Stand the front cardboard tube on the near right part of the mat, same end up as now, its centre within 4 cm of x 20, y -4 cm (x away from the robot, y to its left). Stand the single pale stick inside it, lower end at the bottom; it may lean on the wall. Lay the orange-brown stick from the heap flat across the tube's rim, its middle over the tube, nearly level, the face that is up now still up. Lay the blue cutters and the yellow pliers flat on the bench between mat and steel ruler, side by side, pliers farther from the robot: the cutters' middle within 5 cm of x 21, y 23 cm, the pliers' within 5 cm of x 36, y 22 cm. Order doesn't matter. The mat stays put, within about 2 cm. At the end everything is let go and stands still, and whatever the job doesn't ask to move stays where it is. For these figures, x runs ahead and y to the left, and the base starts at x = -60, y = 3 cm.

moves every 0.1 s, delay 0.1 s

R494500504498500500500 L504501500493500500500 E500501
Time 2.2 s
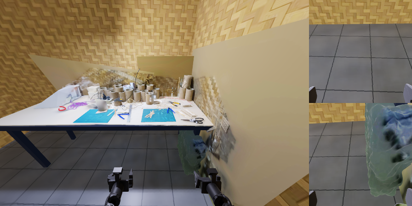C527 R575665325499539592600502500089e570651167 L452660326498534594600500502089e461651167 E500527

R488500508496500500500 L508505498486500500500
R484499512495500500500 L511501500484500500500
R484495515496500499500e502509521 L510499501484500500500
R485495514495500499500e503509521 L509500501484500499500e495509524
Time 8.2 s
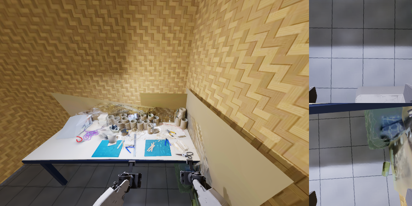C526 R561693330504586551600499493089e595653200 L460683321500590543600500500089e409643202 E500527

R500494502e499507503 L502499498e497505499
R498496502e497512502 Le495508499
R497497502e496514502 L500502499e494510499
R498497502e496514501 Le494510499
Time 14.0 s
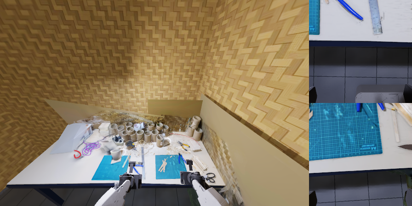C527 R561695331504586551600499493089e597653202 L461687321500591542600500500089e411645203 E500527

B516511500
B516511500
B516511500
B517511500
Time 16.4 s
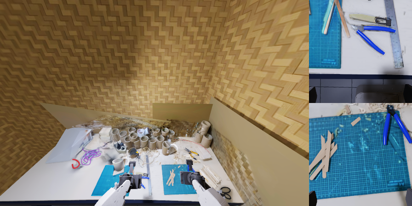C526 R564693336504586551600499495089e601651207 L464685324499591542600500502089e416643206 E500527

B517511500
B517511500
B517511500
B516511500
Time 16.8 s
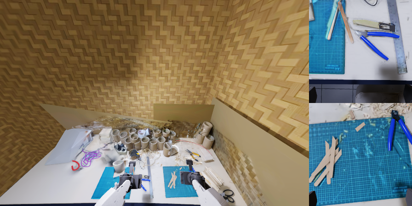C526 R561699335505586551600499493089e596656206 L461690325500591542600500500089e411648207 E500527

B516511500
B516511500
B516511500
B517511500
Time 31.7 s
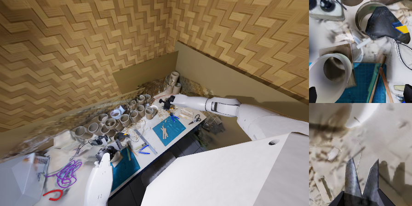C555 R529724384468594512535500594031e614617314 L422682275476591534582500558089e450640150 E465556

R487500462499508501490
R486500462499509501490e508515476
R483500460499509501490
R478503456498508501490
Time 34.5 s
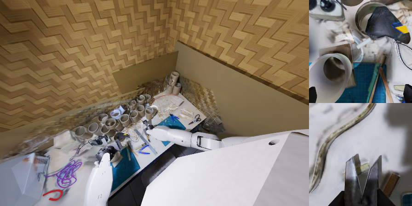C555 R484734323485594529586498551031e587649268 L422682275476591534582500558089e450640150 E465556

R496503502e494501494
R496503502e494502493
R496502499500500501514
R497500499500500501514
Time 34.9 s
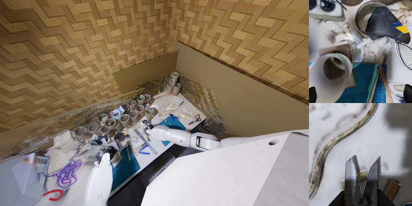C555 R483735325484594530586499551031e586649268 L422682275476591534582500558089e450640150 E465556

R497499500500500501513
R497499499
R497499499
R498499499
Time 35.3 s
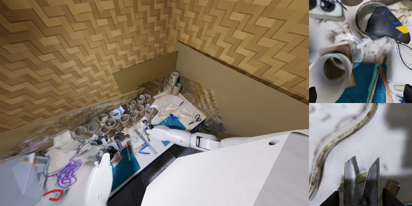C555 R483735325484594530586499551043e586649268 L422682275476591534582500558089e450640150 E465556

R498499499
R498499498
hold
hold
hold
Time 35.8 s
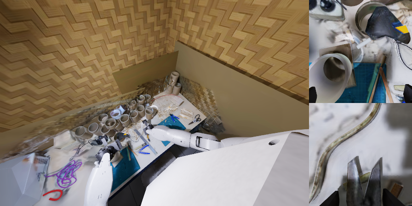C555 R482735325483594530586499551043e586649267 L422682275476591534582500558089e450640150 E465556

hold
R505478503
R510457505
R520465510
R533486517501498500500
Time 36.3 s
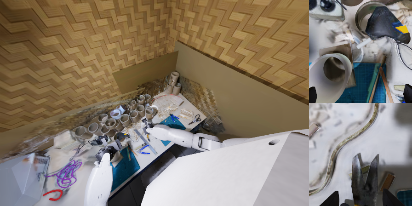C555 R482725325481594530586501551043e589649267 L422682275476591534582500558089e450640150 E465556

R543500517500497498500
R532502510500498497500e523494504
R528500511e521493504
R526497510499498500500
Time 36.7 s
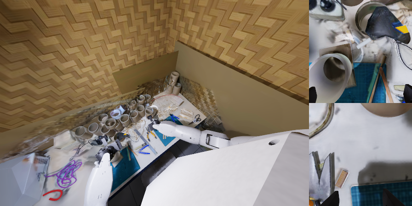C555 R496724332483594530585498553043e600646270 L422682275476591534582500558089e450640150 E465556

R533497513
R531500514
R532502514501499498500
R530500512e528484517
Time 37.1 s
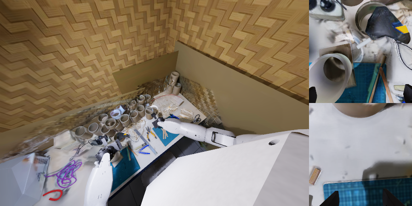C555 R506722337482594530584499554043e609642273 L422682275476591534582500558089e450640150 E465556

R535499514500497500500e532480520
R531499516501498498500
R531498520502499498500
R530499515
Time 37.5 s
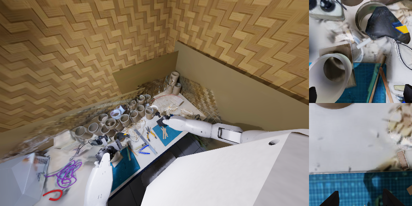C555 R515722340480594528582500557043e617637278 L422682275476591534582500558089e450640150 E465556

R535501513500498499500
R530502510e522480517
R530501514501499498507e521478520
R531499517500498500507
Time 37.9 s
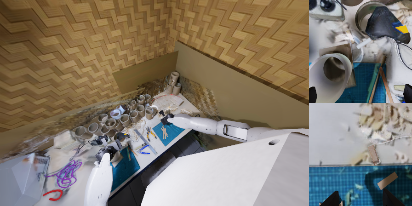C555 R526723344480594527581500558045e626631283 L422682275476591534582500558089e450640150 E465556

R536497525
R529499518
R529502513501499498506
R530503511500498499506
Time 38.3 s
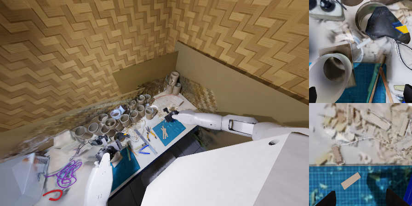C555 R536722352479594528581500559051e632624288 L422682275476591534582500558089e450640150 E465556

R534503512
R531502513
R526500513501499498505e511484510
R519500510500498499505e509485510
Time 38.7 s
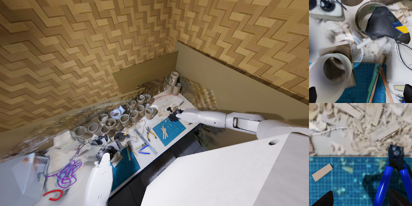C555 R546724355479594527580500560056e637619290 L422682275476591534582500558089e450640150 E465556

R518500509
R516499511
R513497510
R511499506
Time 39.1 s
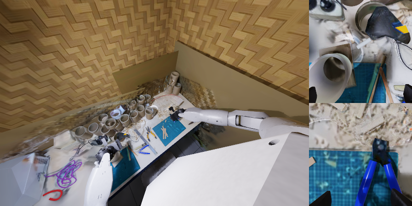C555 R552725357479594526579500562059e640616292 L422682275476591534582500558089e450640150 E465556

R509499505
R509499505
R509499505501499500500
R510500505
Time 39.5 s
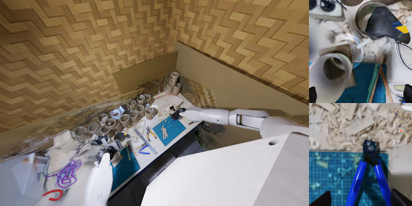C555 R554724359478594527578500562059e641614293 L422682275476591534582500558089e450640150 E465556

R509500504
R506500502
R503499500
R503499500
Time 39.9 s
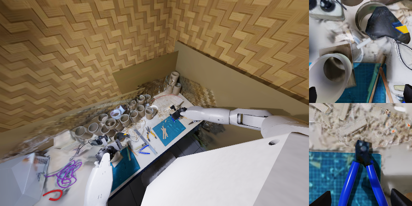C555 R556724360478594527578500562059e641613293 L422682275476591534582500558089e450640150 E465556

R502499500
hold
hold
hold
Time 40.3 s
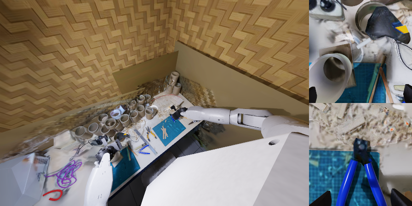C555 R556724360479594527578500562059e642613293 L422682275476591534582500558089e450640150 E465556

R499502502
R498504504
R497504505
R494503505500501501500
R492503505
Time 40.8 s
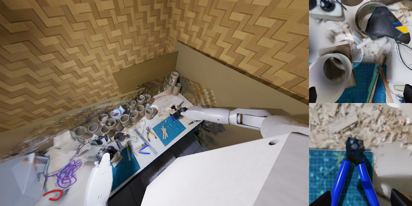C555 R558726362480594528578498562059e641614293 L422682275476591534582500558089e450640150 E465556

R492503503
R493503504499501500500
R493504504
R493503504
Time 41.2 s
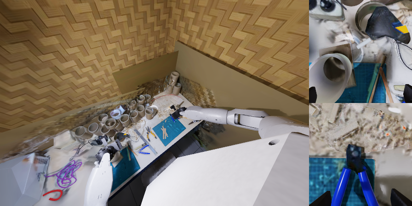C555 R556727364480594528579499561059e639615294 L422682275476591534582500558089e450640150 E465556

R494504503
R495506502500501501500
R495506502
R495506500
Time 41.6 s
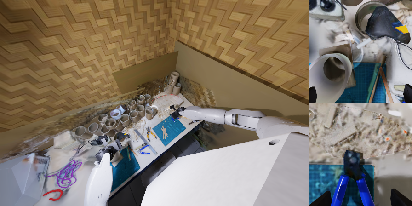C555 R556730365480594528579499561059e637617294 L422682275476591534582500558089e450640150 E465556

R495506500
R496505501
R496505500
R495506500
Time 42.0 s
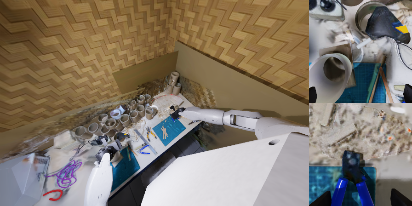C555 R556732365480594527580499561059e635619293 L422682275476591534582500558089e450640150 E465556

R495506500
R495505500
R496505500
R496506501
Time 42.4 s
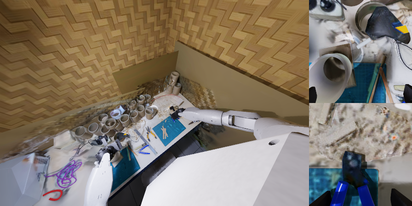C555 R555735365480594527580499561059e634620293 L422682275476591534582500558089e450640150 E465556

R496508500
R497510498
R500500500
R500500500
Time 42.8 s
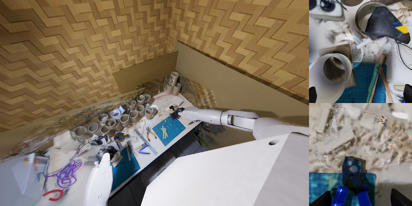C555 R555735367478594528579500561059e633620294 L422682275476591534582500558089e450640150 E465556

R499505496
R497502499
R498502497500500500460
R498501497500500500460
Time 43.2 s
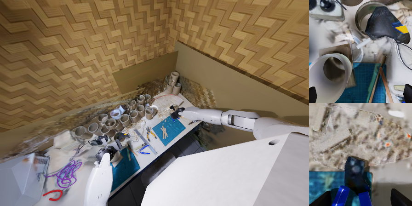C555 R555735367478594528579500561052e633620294 L422682275476591534582500558089e450640150 E465556

R500500499500500499460
R501500500500500499462
R501500500500500500462
R502500500500500500462
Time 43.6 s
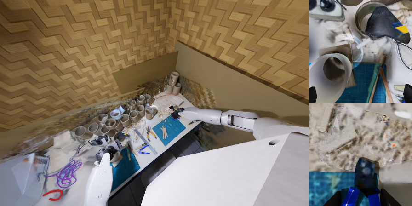C555 R554735366478594528579501561039e634620293 L422682275476591534582500558089e450640150 E465556

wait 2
R493481490
R487462480
R479467470
R480482470500498501490
R481493468500498500490
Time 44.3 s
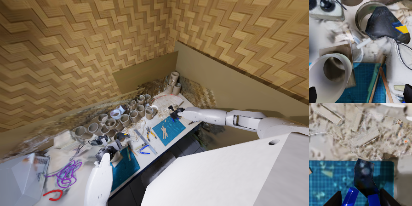C555 R550724360479593529579499561038e638617292 L422682275476591534582500558089e450640150 E465556

R484497474
R481498474498498502490
R480497473
R476496469499499501490
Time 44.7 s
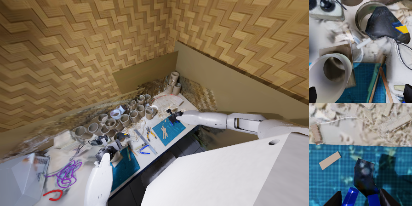C555 R545724350480594529578498563038e638619289 L422682275476591534582500558089e450640150 E465556

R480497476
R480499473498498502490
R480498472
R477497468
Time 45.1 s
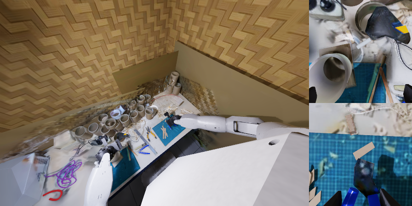C555 R538724340479594528577498564038e636622285 L422682275476591534582500558089e450640150 E465556

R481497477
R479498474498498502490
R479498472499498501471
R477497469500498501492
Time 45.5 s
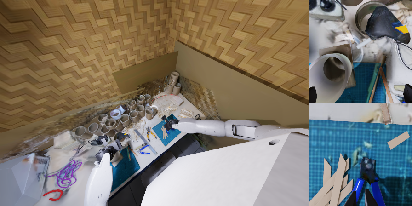C555 R531724331479594527576499565004e634626282 L422682275476591534582500558089e450640150 E465556

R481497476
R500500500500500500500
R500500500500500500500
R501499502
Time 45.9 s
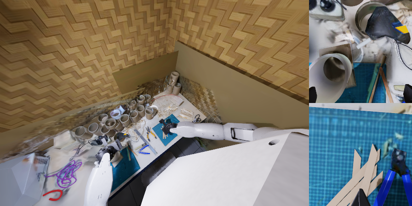C555 R527725323478594526575499566000e632628279 L422682275476591534582500558089e450640150 E465556

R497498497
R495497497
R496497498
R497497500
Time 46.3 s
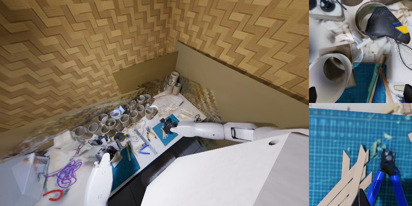C555 R528725324479594527575498566000e633628279 L422682275476591534582500558089e450640150 E465556

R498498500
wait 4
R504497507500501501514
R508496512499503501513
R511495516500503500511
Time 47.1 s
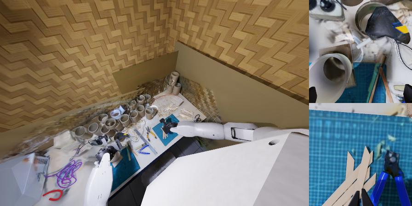C555 R527724325478594526576500565007e633628279 L422682275476591534582500558089e450640150 E465556

R512497514500502500500
R510498509
R508501506500502500526
R507503506500502500526
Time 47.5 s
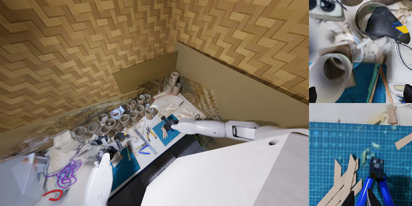C555 R529722329477594527577500564018e634626281 L422682275476591534582500558089e450640150 E465556

R507504506499502500514
R507504506
R506503508e501495507
R505501506e501495507
